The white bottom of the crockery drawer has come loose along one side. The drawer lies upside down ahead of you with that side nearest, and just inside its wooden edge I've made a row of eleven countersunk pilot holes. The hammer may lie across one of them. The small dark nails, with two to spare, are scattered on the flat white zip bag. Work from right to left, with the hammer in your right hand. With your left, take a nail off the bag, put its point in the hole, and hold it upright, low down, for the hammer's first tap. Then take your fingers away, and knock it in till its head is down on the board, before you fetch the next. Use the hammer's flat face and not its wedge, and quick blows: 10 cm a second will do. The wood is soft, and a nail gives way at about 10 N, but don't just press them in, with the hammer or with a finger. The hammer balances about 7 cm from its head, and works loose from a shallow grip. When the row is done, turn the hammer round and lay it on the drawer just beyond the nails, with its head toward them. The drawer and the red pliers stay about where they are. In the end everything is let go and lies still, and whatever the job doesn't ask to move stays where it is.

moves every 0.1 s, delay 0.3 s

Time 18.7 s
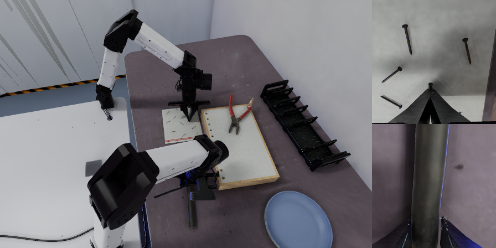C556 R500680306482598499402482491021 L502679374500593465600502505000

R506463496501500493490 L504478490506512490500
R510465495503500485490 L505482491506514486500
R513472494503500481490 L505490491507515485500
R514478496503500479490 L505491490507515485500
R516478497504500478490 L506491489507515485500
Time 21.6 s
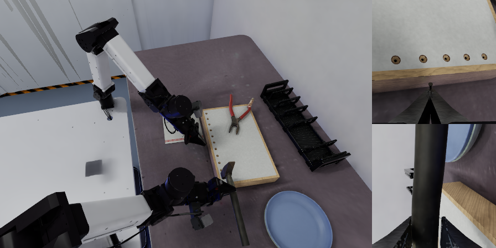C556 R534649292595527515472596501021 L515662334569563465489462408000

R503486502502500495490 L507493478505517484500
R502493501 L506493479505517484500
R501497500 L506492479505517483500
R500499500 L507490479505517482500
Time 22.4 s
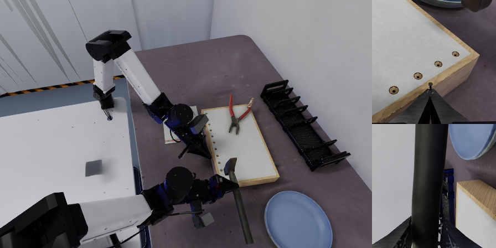C556 R535644292597520516479598504021 L519663321571546446445488418000

L505493489500506493500
L505493489500506493500
L504492488500506493500
L504493488500506493500
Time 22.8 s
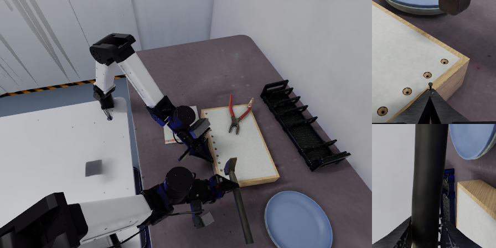C556 R535644292597520516479598504021 L521663318569543442438495422000

L503492490499505495500
L500492493499504496500
L500492495498502497500
L500493495498502497500
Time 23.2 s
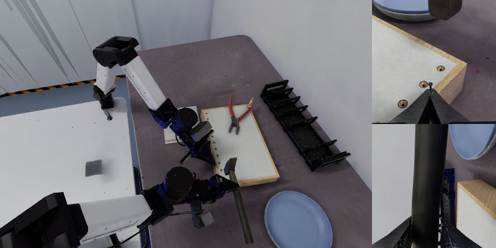C556 R535644293597520516479598504021 L522664316569541440434499425000

L500493495498502498500
L500494496498502498500
L500495497
L500496498
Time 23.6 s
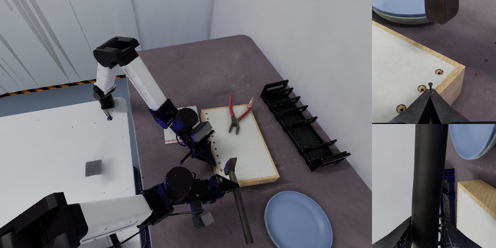C556 R535644293597520516479598504021 L522663316569539439433500425000

L500498499
hold
hold
R501503500 L505501493
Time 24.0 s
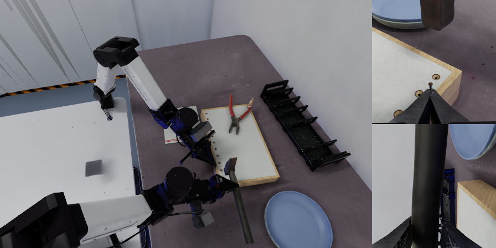C556 R535644293597520516479598504021 L522662315568538438433500426000

R501505499 L509502489
R501506499 L508504489
R501504500 L505505495
R501503500 L505505497
R500504500 L506505496
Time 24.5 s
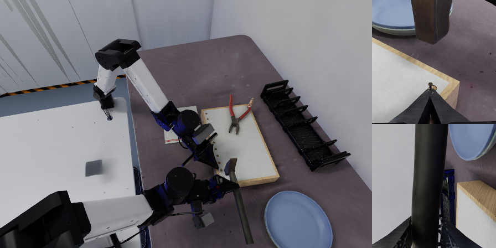C556 R535645292597520516479598504021 L524662312568537436432500427000

R500504500 L505505496
R500504500 L505505496
R500504500 L505505496
R500504500 L505505496
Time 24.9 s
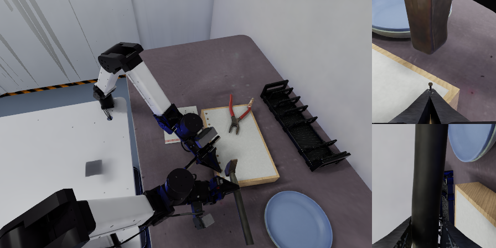C556 R535646292597520515479598504021 L527663309568537436431501427000

R500504501 L504505498
R500502501 L502504501
L501503502
L501503502
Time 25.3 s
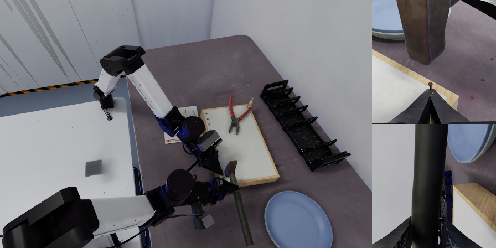C556 R536647292597520515480598504021 L528663307568537436431501428000

L501503502
L501503502
L501502501
hold
hold
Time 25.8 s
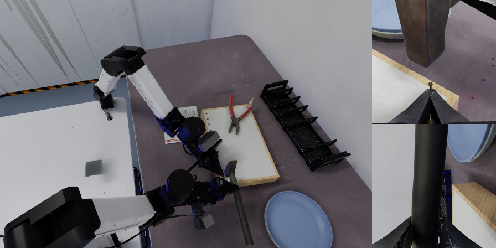C556 R536647292597520516479598504021 L528664307568537437432500427000

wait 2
R500501500 L500502500
R500502500 L501503500
L500505500
R500501500 L500505500
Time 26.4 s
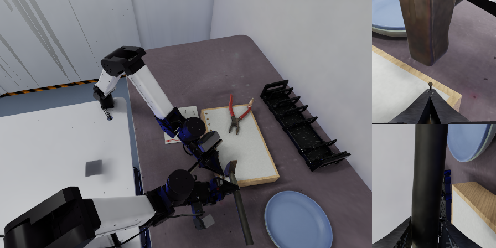C556 R536647292597520516479598504021 L528664307568538437432500426000

R500501500 L500504501
R500502500 L499505501
L499505501
L500505501
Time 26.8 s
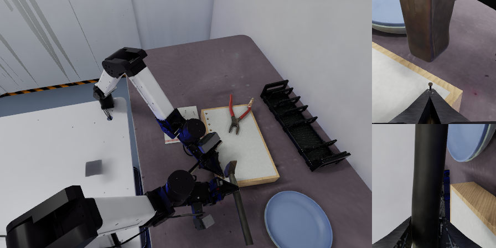C556 R536648292597520516479598504021 L529666307568538437432500426000

L499505501
L499504501
L499504501
L499505501
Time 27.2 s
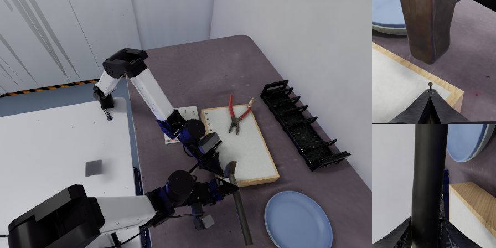C556 R535648292597520516479598504021 L529666307569537437432500426000

L499505501
L498504501
L499504501
L499504501
L499504501
L499504501
L499503501
L499503501
L499503501
L499503501
L499503501
L499503501
L499502501
L499502501
L499502500
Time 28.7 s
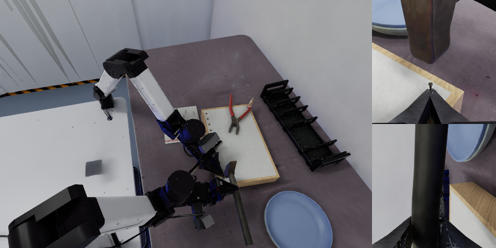C556 R536648292597520516479598504021 L529666307569536437432500426000

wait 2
R500515500
R500530500
R500537500
R501521500
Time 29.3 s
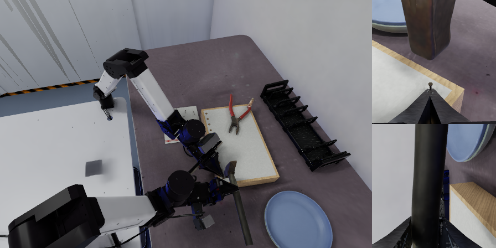C556 R536650292597519516480598505021 L529667307568537437432500426000

R498520498498499502490
R496500499497499504490
R497476501
R498467502
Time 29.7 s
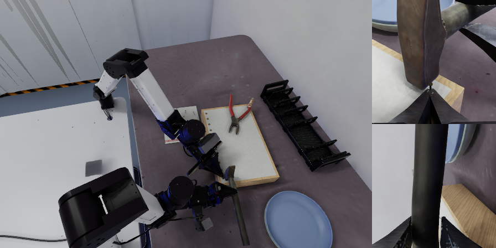C556 R536659292597518515481598506021 L529667307568537437432500426000

R497479504 L500498500500500500514
R495494505499499502490 L500497500500500500512
R496503504498499502490 L497493505500499500508
L495489510
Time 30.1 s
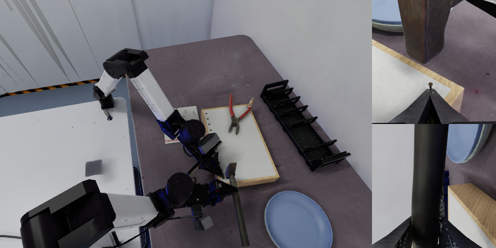C556 R535648292597518516481598506021 L528667307568538437432500427004

R503501500 L491487516
R505501501 L489484520498499497500
R502515500 L495484512498500496500
R497526499 L502484502497500495500
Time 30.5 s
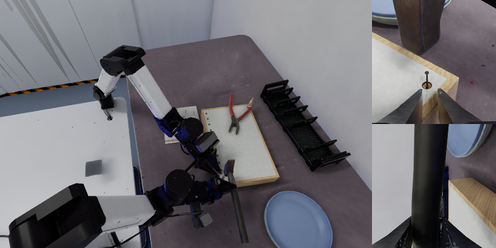C556 R534649293597520517479598504021 L524667311567541438432500426012

R493534497 L504484497497501495500
R499504499 L505484497497501495500
R502486500498500503490 L505484496497501495500
R504477501497500504490 L505484496497501495500
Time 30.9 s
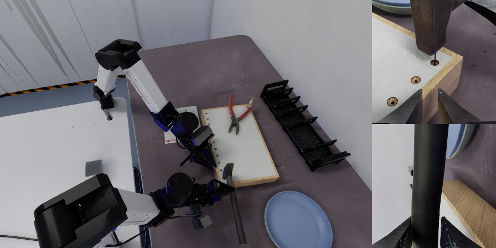C556 R535655293597516517482598507021 L522667315567543439433500426012

R502498500 L505486497497501496500
R496527498 L504489498498501497500
R492542497498500503490 L502494499
R499506499 L501497499
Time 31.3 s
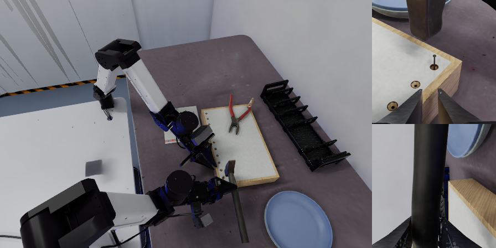C556 R536649294597517517482598506021 L523665314568540438433500426012

R502486500497499503490
R504477501497499504490
R501498501
R495527499
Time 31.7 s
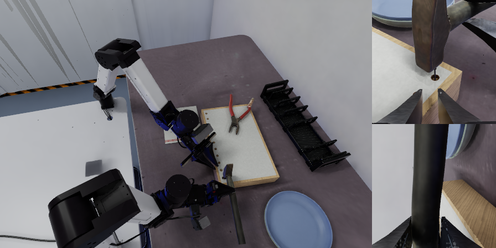C556 R535654293597519516480598505021 L523663314568538438432500426012

R492542497
R499506500
R502486501497500502490
R504476502496500503490
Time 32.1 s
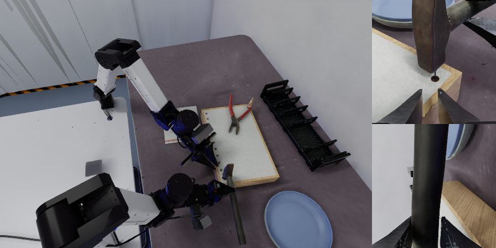C556 R535656293597519517480598506021 L523663314568538438432500426012

R501497501
R495527498
R492543497498500503490
R498506499
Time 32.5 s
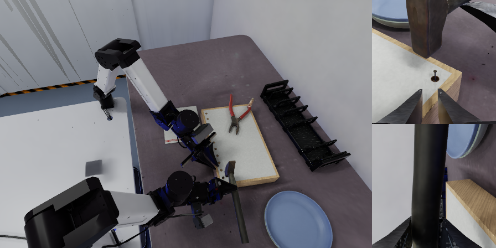C556 R536650294597517517482598506021 L523663314568538438432500426012

R502485500498500503490
R504476500497499503490
R501498500
R496528499
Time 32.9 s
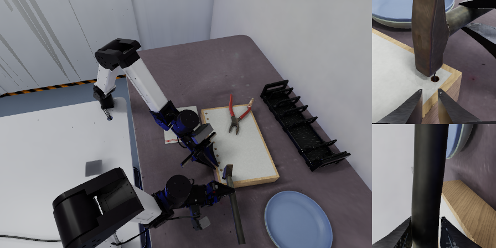C556 R535656293597518516481598506021 L523663314568538438432500426012

R492542498498500503490
R498506500
R501485500498499503490
R504476501497499503490
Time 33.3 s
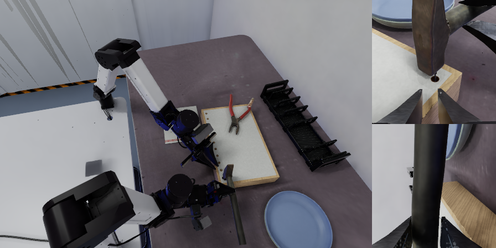C556 R535657293597517517482598507021 L523663314568538438432500426012

R502498501
R496527499
R492542498498500503490
R498506500
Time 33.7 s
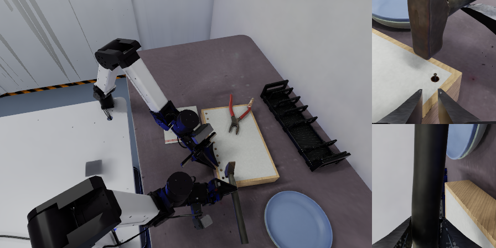C556 R536651293597517517482598506021 L523663314568538438432500426012

R502485500498499503490
R504476501497499503490
R501498501
R496528499
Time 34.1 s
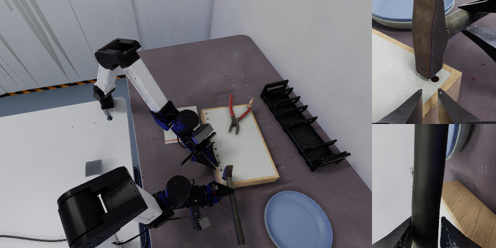C556 R535657293597518516481598506021 L523663314568538438432500426012

R492539498499499503490
R495520499
R497506500
R499498500496499504490
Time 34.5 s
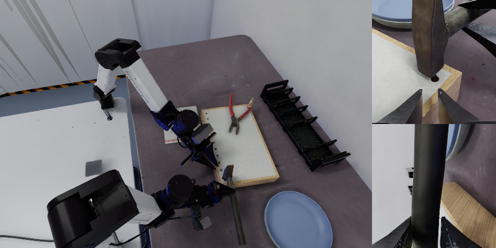C556 R535658293597519516480598505021 L523663314568538438432500426012

R500495501496499504490
R502492502498499502490
R502491502
R502493501
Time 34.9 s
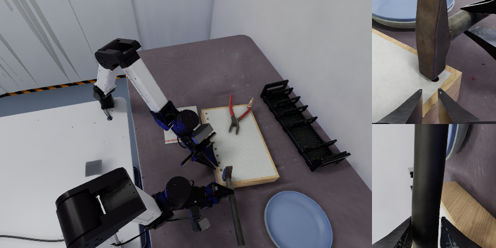C556 R534658293597518516480598505021 L523663314568538438432500426012

R502494501
R502494501
R502493501
R503492501
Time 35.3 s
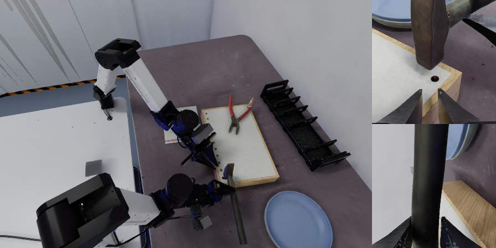C556 R535654293597519517480598505021 L523663314568538438432500426012

R502495501
R501498501
hold
hold
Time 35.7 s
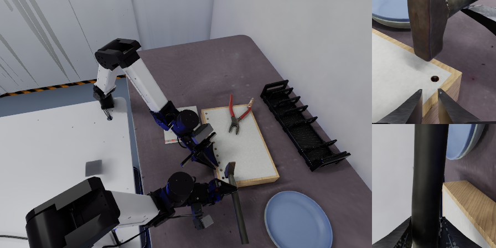C556 R535652293597519517479598505021 L523663314568538438432500426012

R501499501
hold
hold
hold
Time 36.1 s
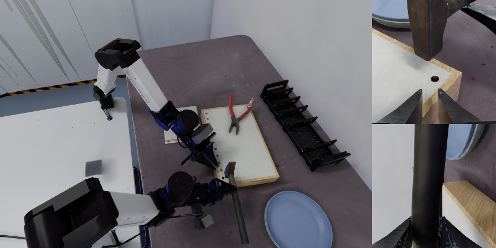C556 R535652293597520517479598504021 L523663314568538438432500426012

hold
R498515499
R495529498
R492537497
R499500499
R503473500
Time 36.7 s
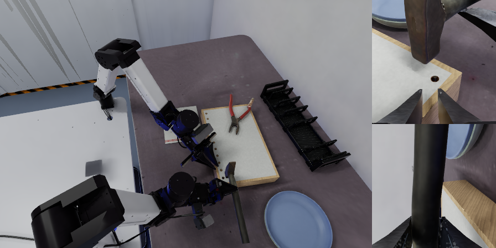C556 R535658293596521517478598504021 L523663314568538438432500426012

R500493499498500503490
R495524499
R490544497498500504490
R493525498
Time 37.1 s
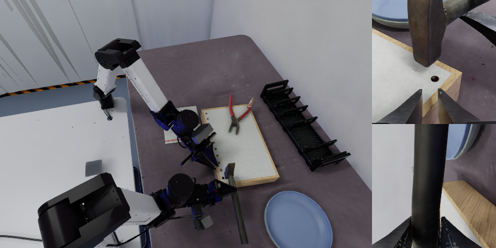C556 R536651294597516517483598507021 L523663314568538438432500426012

R498494500
R502471501497500504490
R503476501497500503490
R501495500
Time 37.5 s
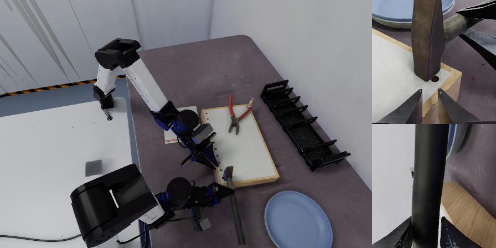C556 R535659293597517517482598507021 L523663314568538438432500426012

R497512498497500504490
R498507499
R499503499
R499503499
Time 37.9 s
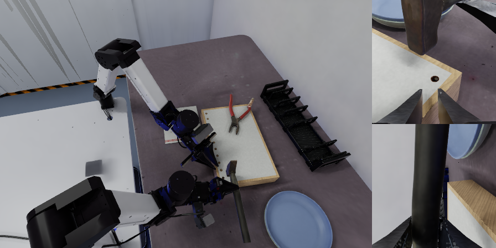C556 R536652294597519517480598505021 L523663314568538438432500426012

R499503499
hold
hold
hold
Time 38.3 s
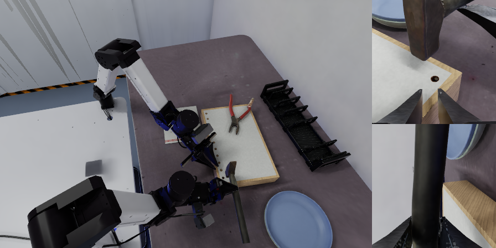C556 R536652293597520516479598504021 L523663314568538438432500426012

hold
hold
hold
R499496504 L494500510499495505500
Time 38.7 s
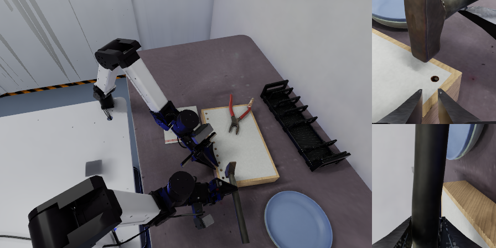C556 R536653293597520516479598504021 L523663314568538438432500426012

R498492508 L489499519499491511500
R498490510 L488500521500488516500
R499489510 L490504520500487519500
R499490509 L489508520500486520500
R498490510 L490507519500485519500
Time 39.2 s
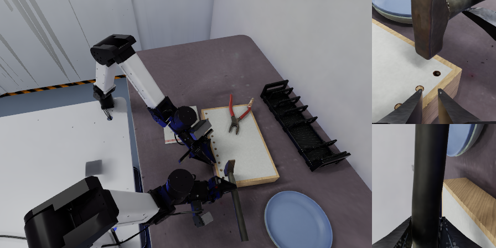C556 R535651296596520517479598504021 L520660318569544442438493422012

R499493506 L490504518500485519500
R500497502 L490504519500485519500
L489505520500486519500
R501498500 L489505521500485519500
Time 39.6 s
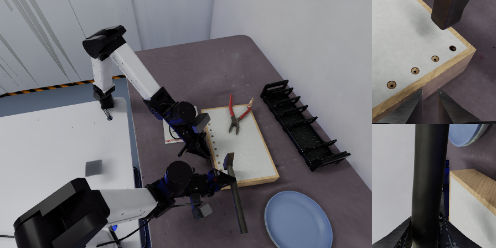C556 R534648299596520517479598504021 L517662323565558452453482414012

R501498500 L489505522500485519500
R501498500 L489505522500485518500
R501498501 L489505522500485518500
R501498501 L489505521500485518500
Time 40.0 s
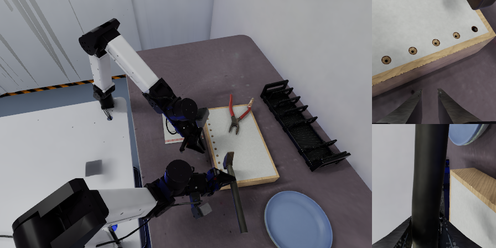C556 R534648299596520517479598503021 L513662329557573462473473408012

L488505520500485519500
L488506520500486519500
L487507520500486519500
L487508519501486519500
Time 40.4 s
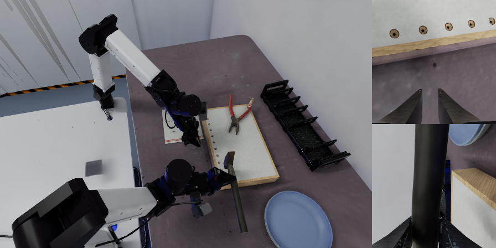C556 R535647299597520516479598504021 L509663337544585471499469405012

L487508518501486519500
L487508518501486519500
L488508518500485520500
L488508517500485519500
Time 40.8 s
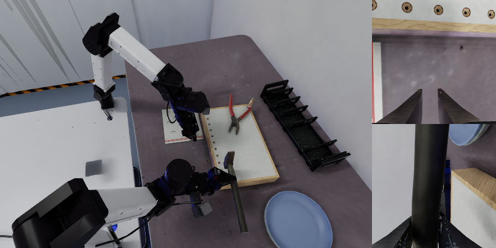C556 R535647299597520516479598504021 L505664343527593477521471407012

L488509516501486519500
L488508515501486519500
L488509514501486520500
L488509514501486520500
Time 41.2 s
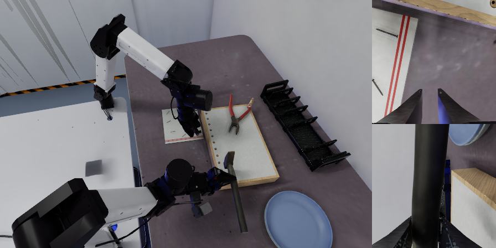C556 R535647299597520516479598504021 L502666348509597479543478412012

L489510512501486520500
L489510511501486520500
L491506508501491513500
L493506507501495508500
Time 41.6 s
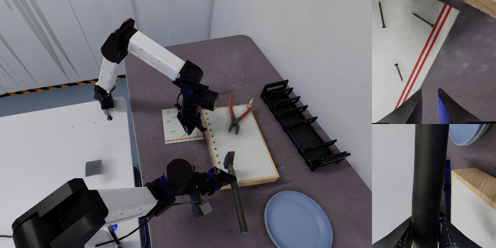C556 R535647299597520516479598504021 L500669352492597479559487420012

L495507505501496506500
L495509506502496507500
L495509506502496507500
L495508506502496506500
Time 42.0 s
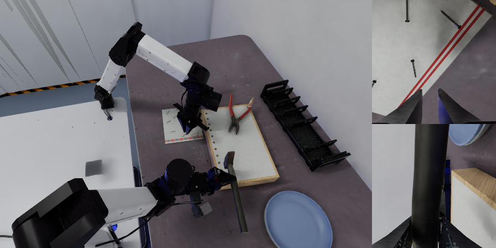C556 R535647299597520516479598504021 L498672353481595477568496427012

L495508506501496506500
L496506505501497505500
L496504504502498504500
L496502504502499503500
